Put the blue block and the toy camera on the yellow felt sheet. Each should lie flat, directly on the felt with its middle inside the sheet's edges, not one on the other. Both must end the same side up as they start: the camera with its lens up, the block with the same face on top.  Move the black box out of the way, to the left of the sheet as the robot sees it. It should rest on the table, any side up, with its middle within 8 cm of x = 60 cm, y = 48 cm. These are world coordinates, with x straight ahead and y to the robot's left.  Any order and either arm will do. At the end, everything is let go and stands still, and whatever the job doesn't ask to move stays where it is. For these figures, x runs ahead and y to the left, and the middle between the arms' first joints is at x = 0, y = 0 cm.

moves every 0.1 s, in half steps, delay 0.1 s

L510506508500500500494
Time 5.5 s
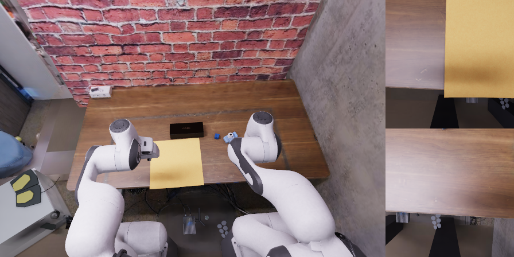C558 R559743360501600497600499509079e567652248 L435739352501600500600499508079e441652239

L517510517500498500494
L544526541500492500489
L570544563498484500489
L601566592496464499489
L624580614493448497489
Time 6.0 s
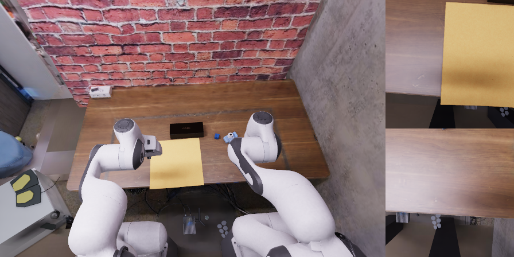C558 R559743360501600497600499509079e567652248 L439740357500600504599500513054e442651243

L634590629491436495489
L638596636491428493489
L638598638491426493490
L636596637493424493489
L632594637493422493500
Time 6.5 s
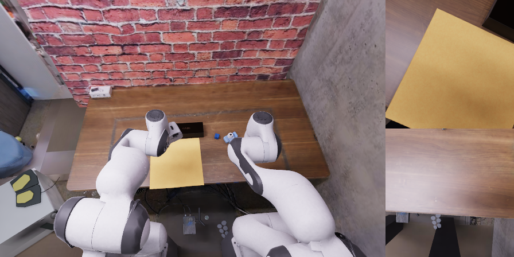C558 R559743360501600497600499509079e567652248 L462754377498600503585500552023e444646273

L625592636495422497500
L623592637496424499500
L627594636496424499500
L627594634496426499500
L625594634496426501500
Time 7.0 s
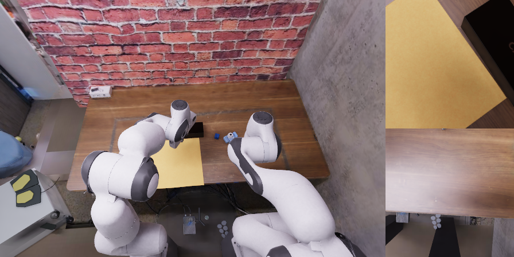C558 R559743360501600497600499509079e567652248 L485768400500600502549499587029e447654305

L614590628496432503500
L604584620497436505500
L592576608497446505500
L582568599497454505500
L568558588497466507500
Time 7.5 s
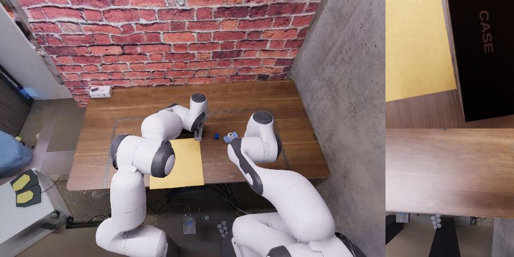C558 R559743360501600497600499509079e567652248 L506781420502600501509499600029e456671327

L560552577497476507500
L550544564499484506500
L542538554499490504500
L529530540499494504500
L522524531499496504500
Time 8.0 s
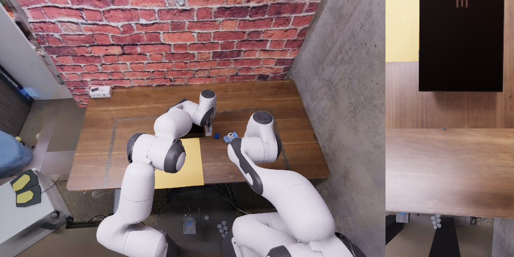C558 R559743360501600497600499509079e567652248 L516788431501600500496500600029e463684336

L512516520499498506500
L506512513499498506500
L503510508499498506500
L501510504
L501512504
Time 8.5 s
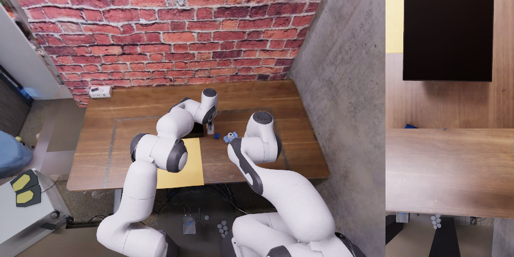C558 R559743360501600497600499509079e567652248 L518789434501600500495500600029e465688338

L500512502
L500512502
L500512502
L500512502
L500512502
L503510504
L503508504
L501504504
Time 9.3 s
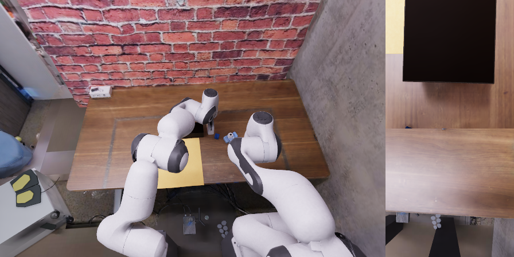C558 R559743360501600497600499509079e567652248 L518790434500600500494500600029e466689338

hold
hold
hold
hold
hold
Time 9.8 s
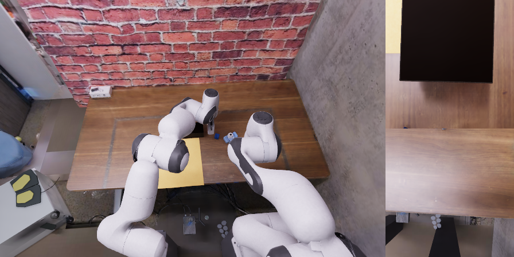C558 R559743360501600497600499509079e567652248 L518790434499600500494500600029e466689338

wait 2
L500510498
L497518496
L492540491500502500500
L486556488500504498500
L478560490
L472558491502506498500
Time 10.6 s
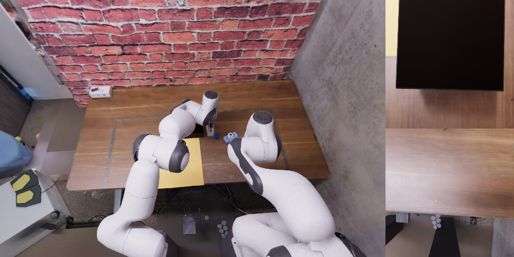C558 R559743360501600497600499509079e567652248 L517795433498600499494501600029e466691339

L473540495504506497500
L475524496504506497500
L483510497503506495500
L487502496501506496500
L491498495501506496500
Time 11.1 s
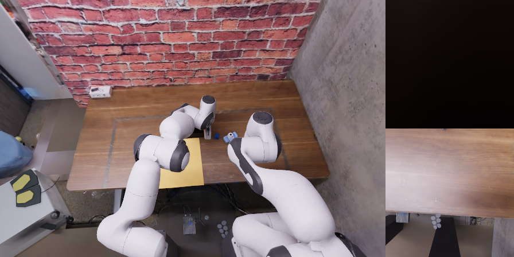C558 R559743360501600497600499509079e567652248 L514802433497600499495501600029e466694341

L493498495501506496500
L493498495501504496500
L493498495501504496500
L493498495501504496500
L493498495501504496500
L493498495501504496500
L493498495501504496500
L495496493
L499494492
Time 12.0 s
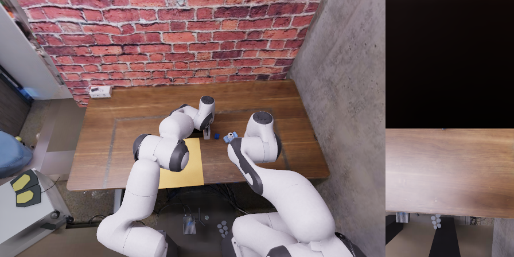C558 R559743360501600497600499509079e567652248 L513803433498600500497500600029e466694341

L503490491
L503488491
L503488491
L497490492
L490490492
L474490490
L459490489500502498500
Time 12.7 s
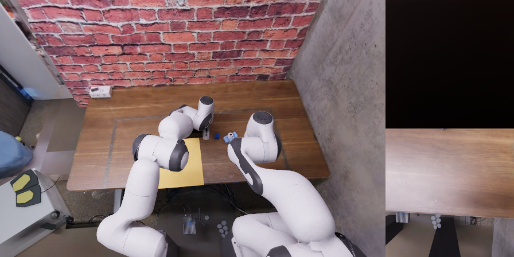C558 R559743360501600497600499509079e567652248 L512804433498600500497500600029e465693341

L435490487
L416488486498504498500
L396488486
L382488486
L376486487
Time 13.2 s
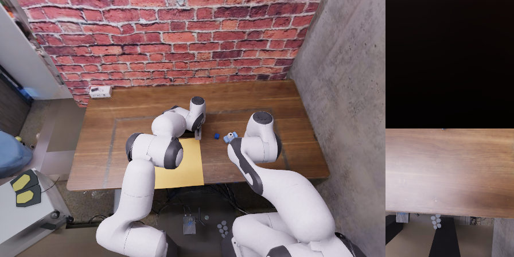C558 R559743360501600497600499509079e567652248 L498804433498600500499500600029e459689341

L376486485500498498500
L378486487500496498500
L380488486500494498500
L381488490499490496500
L383488492499488496500
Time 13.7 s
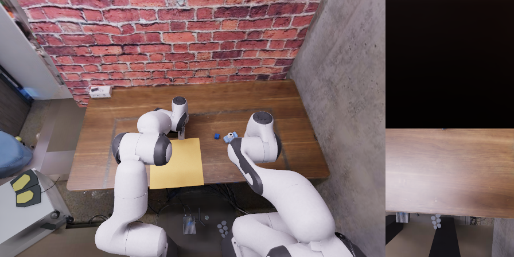C558 R559743360501600497600499509079e567652248 L474804433497600500498500600029e449685340

L383490492499486496500
L383490494499484494500
L385490494499482494500
L387488493499480494500
L386488489499480494500
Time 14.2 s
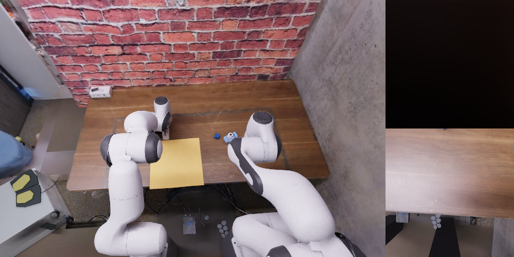C558 R559743360501600497600499509079e567652248 L450804434496600500490500600029e441682339

L388488489501480494500
L388488487501482494500
L388490485501482494500
L387490481501482494500
L389490479501482494500
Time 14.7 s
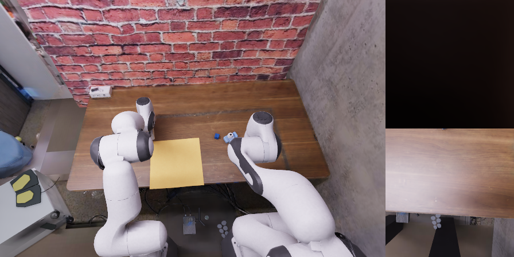C558 R559743360501600497600499509079e567652248 L426803433496600499480500598029e433682338

L390490475501484494500
L392490474501486494500
L406490474501488494500
L421488475501490494500
L448488481501492494500
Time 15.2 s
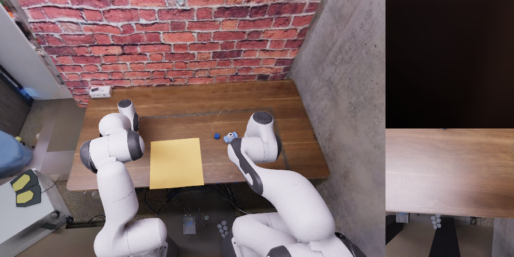C558 R559743360501600497600499509079e567652248 L403804429497600499473500596029e425682337

L469488485501494494500
L499484494503494493500
L518480501503496493500
L540460507501496494500
L559440512501496494500
